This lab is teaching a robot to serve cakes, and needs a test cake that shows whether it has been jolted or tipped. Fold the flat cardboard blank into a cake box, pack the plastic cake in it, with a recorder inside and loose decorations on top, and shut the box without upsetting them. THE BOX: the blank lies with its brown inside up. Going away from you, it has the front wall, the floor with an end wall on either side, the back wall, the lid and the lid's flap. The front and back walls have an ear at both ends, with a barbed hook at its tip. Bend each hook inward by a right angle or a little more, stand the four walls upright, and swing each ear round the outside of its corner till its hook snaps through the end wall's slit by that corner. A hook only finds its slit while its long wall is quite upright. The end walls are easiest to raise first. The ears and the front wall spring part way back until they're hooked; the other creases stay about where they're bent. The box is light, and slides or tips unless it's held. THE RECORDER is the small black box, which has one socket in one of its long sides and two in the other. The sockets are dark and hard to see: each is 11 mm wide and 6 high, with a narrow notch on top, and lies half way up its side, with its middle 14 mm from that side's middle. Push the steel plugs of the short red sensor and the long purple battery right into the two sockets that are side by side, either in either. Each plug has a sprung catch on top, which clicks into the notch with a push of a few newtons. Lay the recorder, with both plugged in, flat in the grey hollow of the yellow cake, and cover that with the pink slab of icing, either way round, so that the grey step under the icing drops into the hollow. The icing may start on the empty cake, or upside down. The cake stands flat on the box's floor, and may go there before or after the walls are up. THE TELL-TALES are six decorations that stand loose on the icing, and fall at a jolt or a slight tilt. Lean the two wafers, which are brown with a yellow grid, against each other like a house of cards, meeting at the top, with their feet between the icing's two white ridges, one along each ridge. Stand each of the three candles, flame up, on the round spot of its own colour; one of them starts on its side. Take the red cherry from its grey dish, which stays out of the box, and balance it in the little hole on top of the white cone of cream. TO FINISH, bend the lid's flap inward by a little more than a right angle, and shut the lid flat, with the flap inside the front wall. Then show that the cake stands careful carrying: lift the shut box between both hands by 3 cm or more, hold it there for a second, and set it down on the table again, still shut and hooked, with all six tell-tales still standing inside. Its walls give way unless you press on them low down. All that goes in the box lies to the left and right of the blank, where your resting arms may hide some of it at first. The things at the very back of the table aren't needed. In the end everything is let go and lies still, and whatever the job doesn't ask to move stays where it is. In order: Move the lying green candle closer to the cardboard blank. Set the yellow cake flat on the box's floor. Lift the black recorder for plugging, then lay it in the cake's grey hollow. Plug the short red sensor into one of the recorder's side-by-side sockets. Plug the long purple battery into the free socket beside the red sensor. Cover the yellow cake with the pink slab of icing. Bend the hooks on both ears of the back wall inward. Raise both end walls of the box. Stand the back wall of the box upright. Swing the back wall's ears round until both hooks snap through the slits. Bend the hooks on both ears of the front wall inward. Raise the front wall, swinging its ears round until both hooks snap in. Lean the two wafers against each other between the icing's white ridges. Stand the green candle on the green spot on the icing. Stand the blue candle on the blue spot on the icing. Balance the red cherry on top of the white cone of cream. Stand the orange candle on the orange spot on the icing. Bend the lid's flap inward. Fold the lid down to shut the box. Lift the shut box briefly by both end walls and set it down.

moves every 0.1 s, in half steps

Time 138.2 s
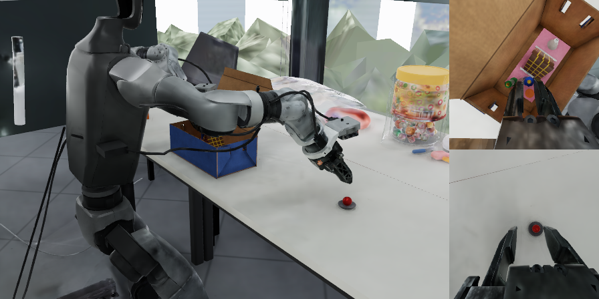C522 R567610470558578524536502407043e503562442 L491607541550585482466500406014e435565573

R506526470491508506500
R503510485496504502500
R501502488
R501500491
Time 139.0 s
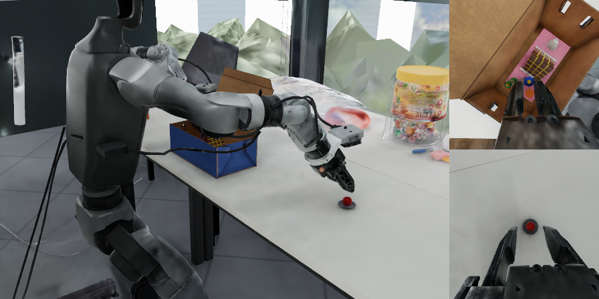C522 R568613468557580521534500406043e503563443 L491607541550585482466500406014e435565573

hold
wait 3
L499506502
L497512501
L497512501
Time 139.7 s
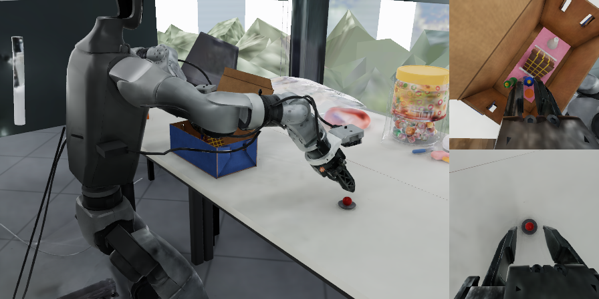C522 R568612468557580521534500406043e503563443 L491608541549585481466499406014e435566573

L499510502
L499510502501500498490
L500510500
L500510500
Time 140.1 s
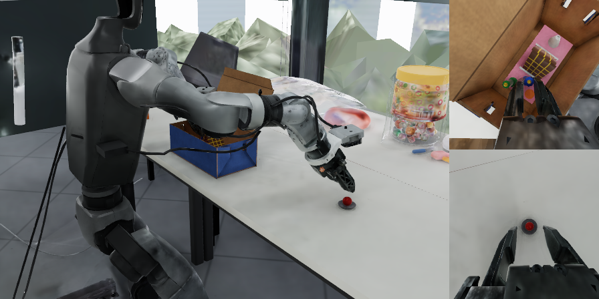C522 R568613468557580520534500406043e503563443 L491609541550585482466500406014e434567573

L499506502
L499506502
hold
hold
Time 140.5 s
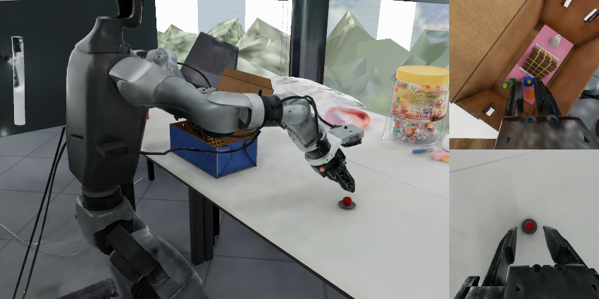C522 R568613468557580520534500406043e503563443 L491610541550585482466500406014e434567573

L499502502500500500514
L499502502500500500509
L499502502500500500506
hold
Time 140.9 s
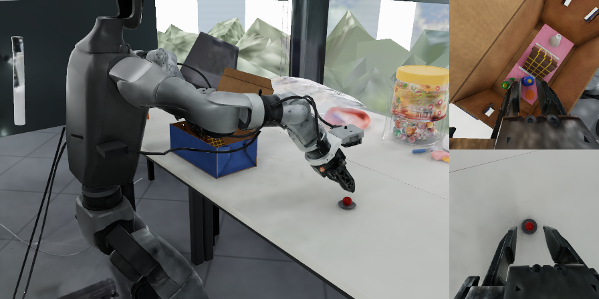C522 R568613468557580520534500406043e503563443 L491610541550585481466500406023e434567573

hold
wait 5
L500488500
L500478500
L492458502
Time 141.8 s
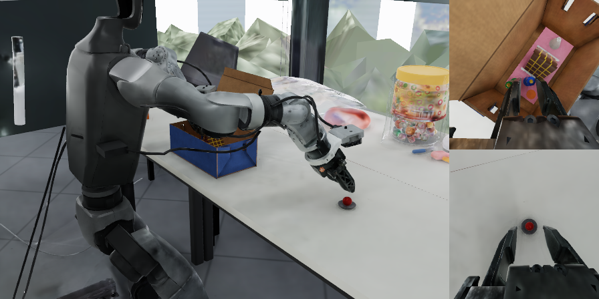C522 R568613468557580520534500406043e503563443 L491608541551584483466501406023e433566573

L484444502
L481442535492510490510
L478448567487520477510
L479458616489516463506
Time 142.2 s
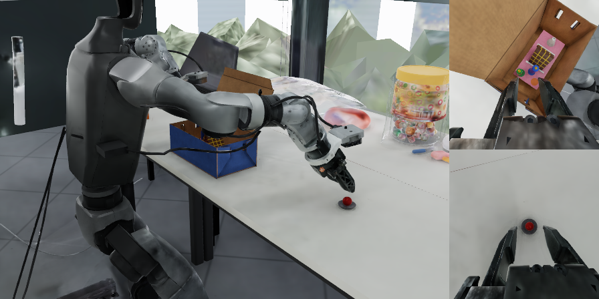C522 R568613468557580520534500406043e503563443 L486600550554580474463495407032e422560574

L484454634490514454500
L476460641495502458500
L468464643497492462500
L455474641501472474500
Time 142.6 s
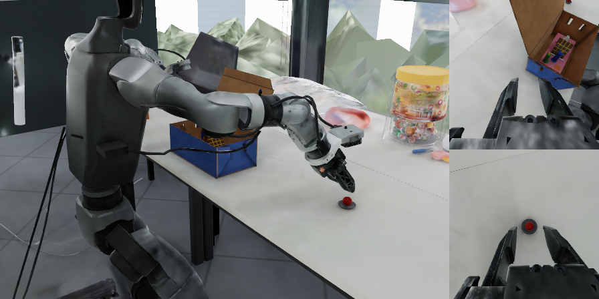C522 R568613468557580520534500406043e503563443 L478598574569566472465497406032e407553570

L444482643502456482500
L431492637505438493500
L423498634504424501500
L414506626502410511500
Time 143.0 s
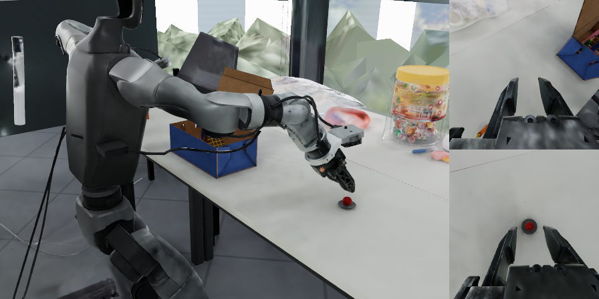C522 R568613468557580520534500406043e503563443 L463600597573568501502500400032e403545567

L410512618498400518500
L402526601490396525500
L398536586485396529500
L406538564481412528500
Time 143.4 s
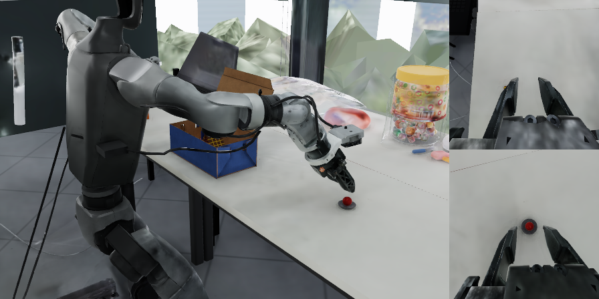C522 R568613468557580520534500406043e503563443 L448604613551579535557500418032e405540566

L422532546481426524500
L453528531487454515500
L472530520493476510500
L478522514500492510500
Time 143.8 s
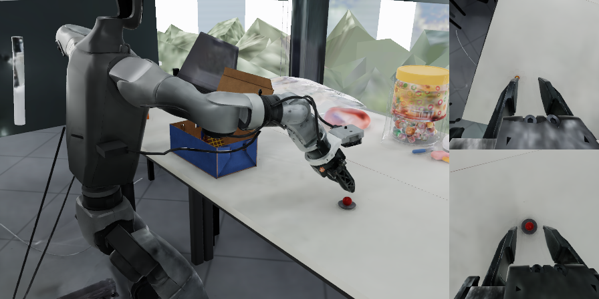C522 R568613468557580520534500406043e503563443 L443609617537584539575497434032e403549568

L479510513502494508500
L483502508503496507500
L487502505
L489500505
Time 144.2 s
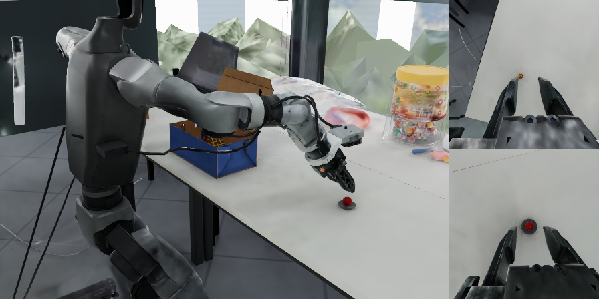C522 R568613468557580520534500406043e503563443 L442610617534585540576500435032e403550568

L494496505
L492498504
L495500504
hold
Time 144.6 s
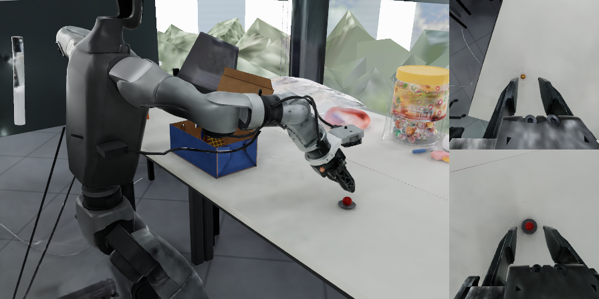C522 R568613468557580520534500406043e503563443 L441610618534585541577501436032e403550568

hold
L498504496
L498504496
hold
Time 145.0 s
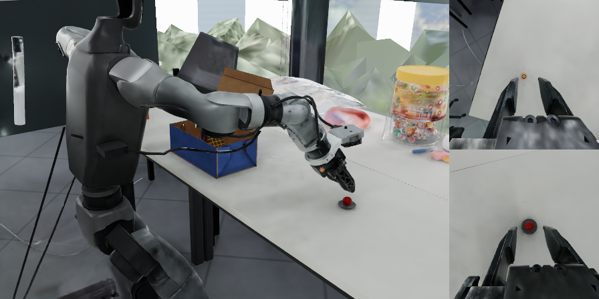C522 R568613468557580520534500406043e503563443 L441610618533585541577501436032e403550568

hold
hold
hold
R504512501 L500510507
R509524501 L498522511
